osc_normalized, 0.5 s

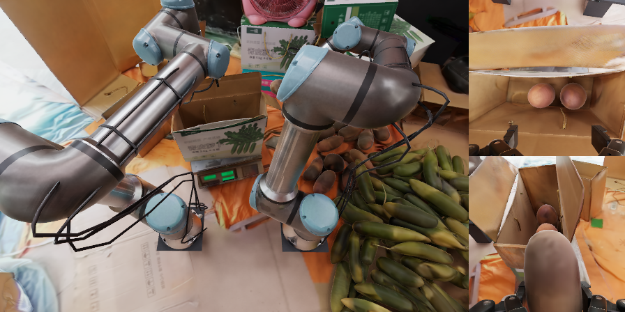R 497 -171 385, -22 67 -71, 98 16 -15, 61. L 417 129 484, 2 -9 -100, -19 98 -9, 87. Camera -198 5 1128, 47 3 -88, 1 -100 -2

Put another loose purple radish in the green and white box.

[-0.178, 0.395, 0.369, 0.219, 0.069, 0.007, 0.51, 0.014, -0.172, 0.317, -0.244, -0.049, 0.003, -1.00]
